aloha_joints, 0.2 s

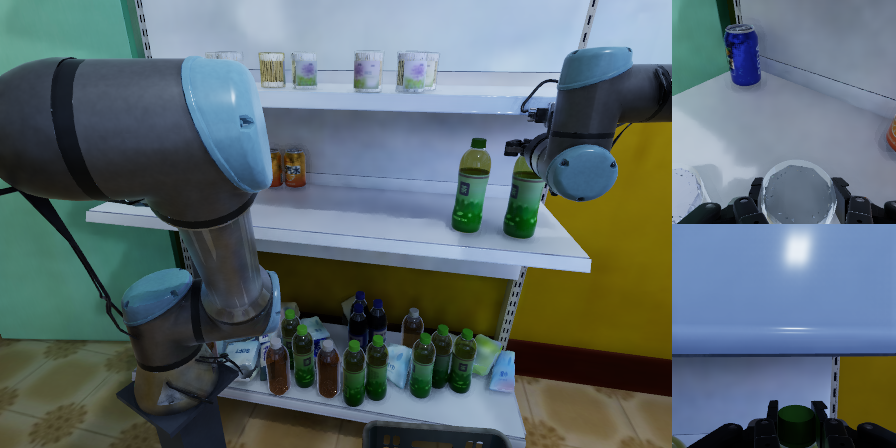R joints 126 -75 81 -2 112 2, 575 -18 752, 97 25 -7, 25 -97 0, 30. L joints -48 -57 -146 -14 101 -189, 346 694 621, 44 67 -60, 84 -55 0, 58. Camera -292 -57 908, 78 48 -40, 52 -86 -1
[-0.831, -0.993, -2.556, -0.250, 1.771, -3.291, 0.67, 2.206, -1.307, 1.415, -0.032, 1.956, 0.032, 0.34]

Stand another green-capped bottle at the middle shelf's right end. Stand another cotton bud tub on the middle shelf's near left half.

[-0.828, -0.991, -2.558, -0.256, 1.769, -3.289, 0.21, 2.206, -1.306, 1.415, -0.029, 1.955, 0.032, 0.00]
